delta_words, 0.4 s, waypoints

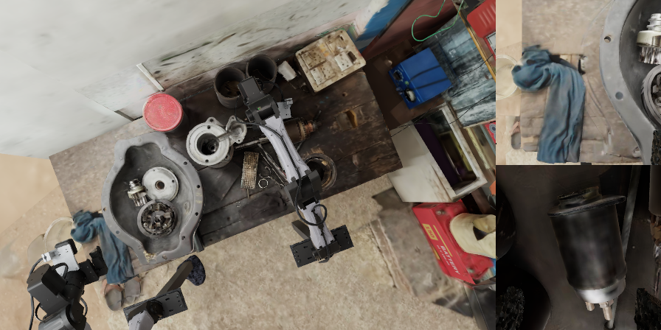R 41 1311 240, 4 99 15, 15 15 -98, 66. L -454 1082 -196, -17 88 45, 94 1 34, 93. Camera 1404, 0 100 5, 100 0 0

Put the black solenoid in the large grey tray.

R right 2 down 16 away 7 ccw 15 tipright 1 L right 0 cw 1 open 1
